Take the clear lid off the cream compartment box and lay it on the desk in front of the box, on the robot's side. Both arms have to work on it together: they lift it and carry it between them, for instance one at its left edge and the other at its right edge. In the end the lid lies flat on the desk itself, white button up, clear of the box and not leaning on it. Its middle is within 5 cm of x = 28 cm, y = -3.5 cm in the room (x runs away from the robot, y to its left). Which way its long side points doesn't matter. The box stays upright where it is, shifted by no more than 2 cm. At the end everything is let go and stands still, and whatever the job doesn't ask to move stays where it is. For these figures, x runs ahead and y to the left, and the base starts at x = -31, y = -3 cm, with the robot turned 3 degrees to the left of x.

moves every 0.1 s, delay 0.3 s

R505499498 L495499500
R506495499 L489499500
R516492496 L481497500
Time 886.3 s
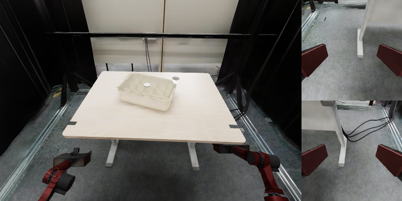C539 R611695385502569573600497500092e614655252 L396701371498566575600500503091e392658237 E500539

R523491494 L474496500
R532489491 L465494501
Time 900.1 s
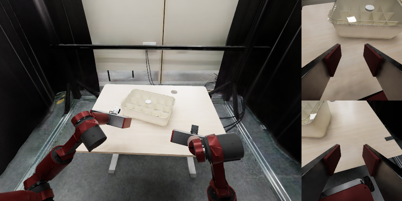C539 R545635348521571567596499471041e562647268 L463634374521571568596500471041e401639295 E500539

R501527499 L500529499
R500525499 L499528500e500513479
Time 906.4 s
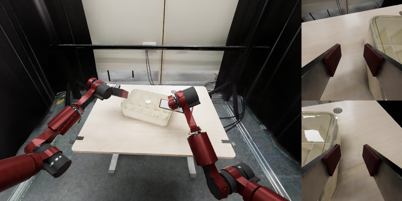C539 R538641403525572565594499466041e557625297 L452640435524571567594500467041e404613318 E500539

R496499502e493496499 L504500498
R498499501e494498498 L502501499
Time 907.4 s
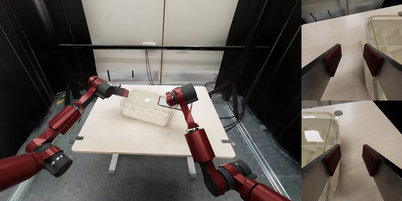C539 R537637404526572565594497465040e555622298 L453637435522571567595501467040e405612318 E500539

R498496501e493496498 L502496499
R497498500 L502498499
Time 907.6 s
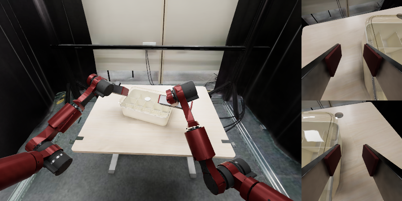C539 R537635404526572565594497465040e554621299 L453635435522571567595501467040e405611319 E500539

R498499500 L502500500
L502500500
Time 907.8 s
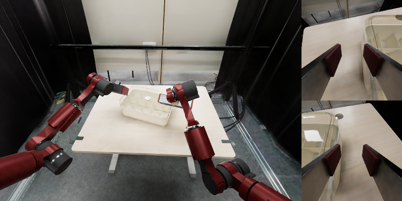C539 R537634404526572565594497465040e553621298 L453634435522571567595501467040e405610319 E500539

R498500500 L503500499
L503500499
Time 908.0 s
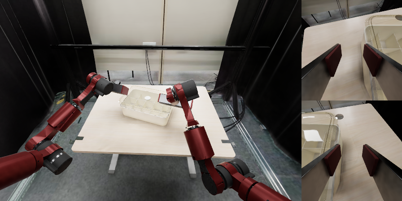C539 R537634404526572565594497465040e553620298 L453634435522571567595501467040e405610319 E500539

R498499501 L502499499
R498499501 L502500499
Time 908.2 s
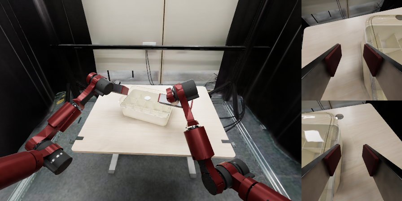C539 R537634404526572565594497465040e553620298 L453634435522571567595501467040e405610319 E500539

R498499500 L502500500
R498499500 L502500500
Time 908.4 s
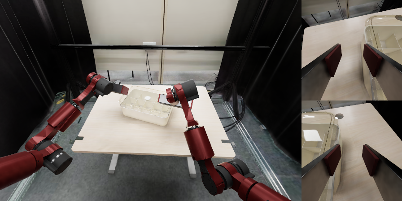C539 R537634404526572565594497465040e553621298 L453634435522571567595501467040e405610319 E500539

L503499499
R498499501 L503499499
L502500499
R497499501 L503500499
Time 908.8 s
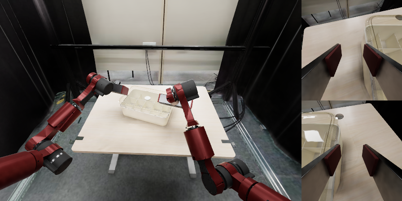C539 R537634404526572565594497465040e553620298 L452634435522571567595501467040e405610319 E500539

R496499501 L505500499
R496499501 L505499498
R495499501 L505500498
R496499501 L505500499
R497499501 L504499499
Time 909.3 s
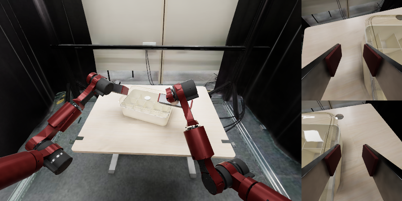C539 R537634404526572565594497465039e552620298 L452634435522571567595502468039e405610319 E500539

R497498501 L504499499
R497498501 L504500499
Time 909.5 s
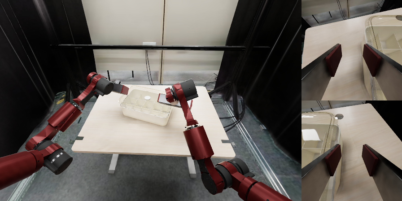C539 R537634404527572564594497465039e552620299 L452633435521571567595502468039e405610319 E500539

R496499501 L504500499
R497499501 L504499499
R497499501 L504499499
R497499500 L504500499
R497498500 L504500498
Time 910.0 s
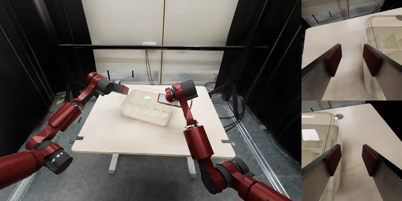C539 R537634405527572564594496465039e552620299 L452633435521571567595502468039e405610319 E500539

R497498501 L504500498
R497499501 L504500499
R497499501 L504500499
R496499501 L504500499
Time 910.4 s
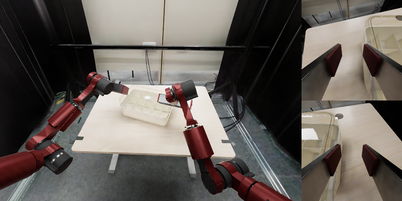C539 R537634405527572564594496465039e552620299 L453633435521571567595502468039e405610319 E500539

R496499500 L504500499
R498499495 L505500493
R499499491 L505499488
R500499483 L506500479
R501499476 L507501473
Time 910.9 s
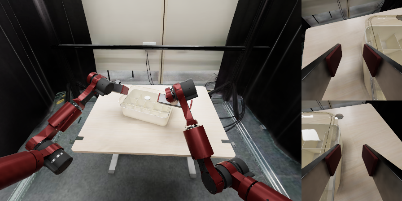C539 R537634404527572564594496465039e552620298 L453633434521571567595502468038e405611319 E500539

R502500468 L509502464
R503500462500498501500 L510502457499499499500
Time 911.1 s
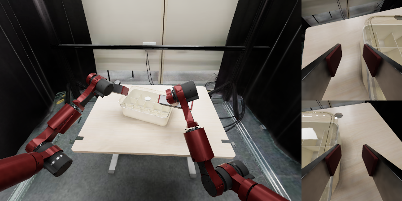C539 R537634402527572564594496465039e552622297 L453632431521571567595502468038e405613318 E500539

R503501458 L511502452
R504501456 L512502450500499499500
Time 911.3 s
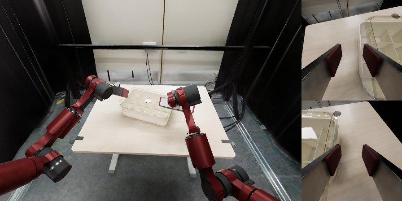C539 R538634396527572564594496465039e552625293 L454632425521571567595502468038e404617315 E500539

R505500455500499501500 L512503449
R504499456501498501500 L512503449499499499500
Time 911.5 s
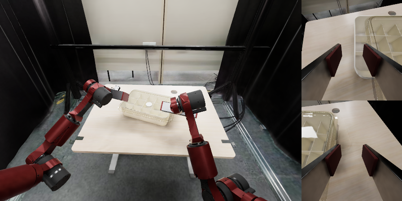C539 R540634385526572564594496466039e552631286 L455632414520571568595502469038e404624310 E500539

R504501456 L512502450
R505502456500498501500 L513501450499499499500
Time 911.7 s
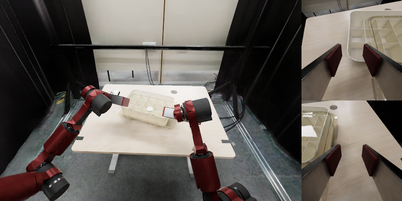C539 R542633375526572564594496467039e552635280 L457632404519570568595503470038e404629305 E500539

R504500461 L513501455e515518478
R503501466e497509474 L512501460500499499500e515515480
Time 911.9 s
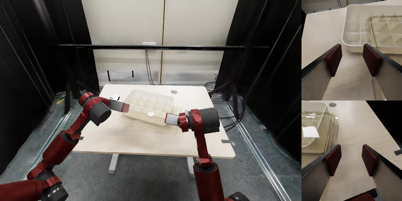C539 R543633368525572565595497468039e553638275 L458632396519571568596502471038e405633302 E500539

R501501474e497507478 L511502469
R500502480 L510503476
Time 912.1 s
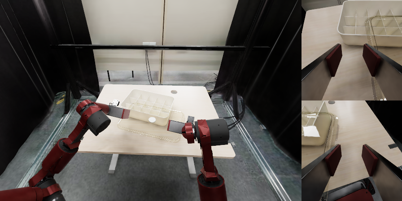C539 R544633359524572565595497469038e553641270 L459633386518571568596503472038e407637297 E500539

R499509487500499501500 L508510483
R498515491 L508518487
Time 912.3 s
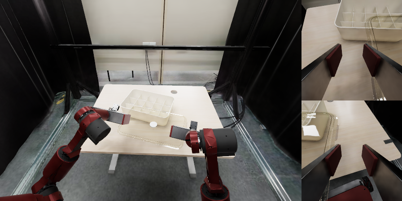C539 R546633351524572565595497469038e553643264 L460633378517571569596503473038e409640293 E500539

R498522495 L507525492
R497527499 L506529496
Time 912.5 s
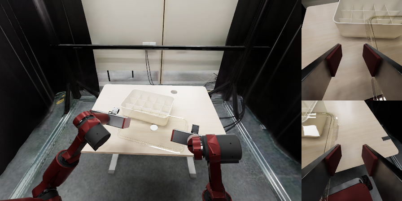C539 R546634349524572565595497469038e553644261 L461634375517571569596503473038e409641291 E500539

R497528500 L505530497
R497526500 L505528498e499511480
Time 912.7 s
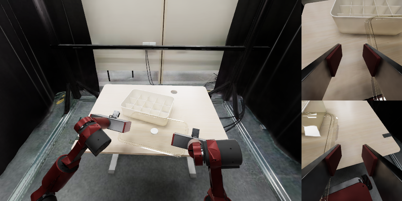C539 R547638347524572565595496469038e555646258 L461638373517571569596503473038e408644288 E500539

R497519501 L505521499e502508485
R497513502 L505515499
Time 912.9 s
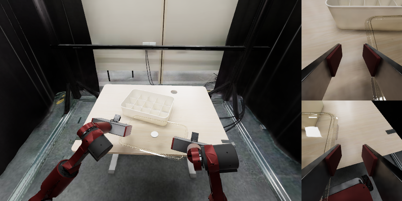C539 R547644347524572565595496469038e558649255 L461644373517571569596503473038e407646284 E500539

R498508504 L505510502
R498505506 L506507504
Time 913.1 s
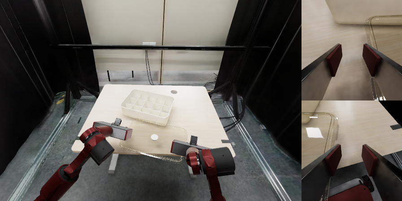C539 R547650347524572565595496469038e561650252 L462650373517571569596503473038e406649280 E500539

R498503508 L507503505
R499501508 L507501506
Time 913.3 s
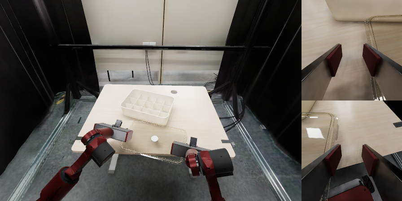C539 R547652348524572565595496470038e562651251 L462653374517571569596504473038e406649279 E500539

R499499508 L507500506
R499499509 L507500506
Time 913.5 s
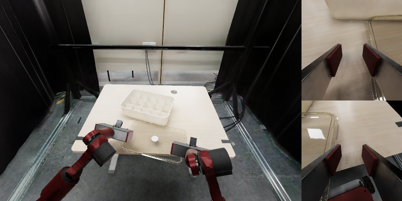C539 R548653349524572565595496470038e563651251 L462653375517571569596504473038e406649279 E500539

R499499509 L506500506
R499499509 L506500506
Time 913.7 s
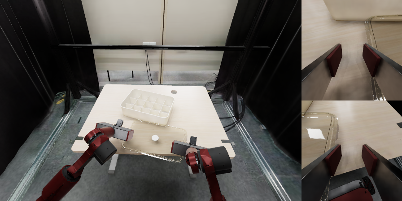C539 R548653351524572565595496470038e563651253 L463654377517571569596504473038e406648280 E500539

R498500505 L506501504
R497501502 L505501501
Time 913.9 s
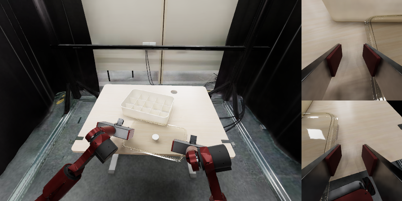C539 R549653352524572565595496470038e563651254 L463654378517571569596504473038e407648281 E500539

R496502500 L504503497
R495502498 L504503495
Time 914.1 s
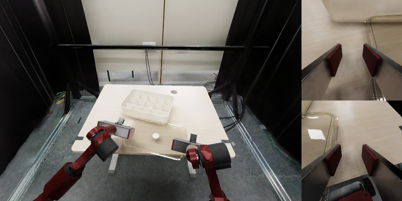C539 R549653353524572565595496470038e563651255 L463654379517571569596503473038e407648282 E500539

R495501498 L504502496
R496500500 L504501498
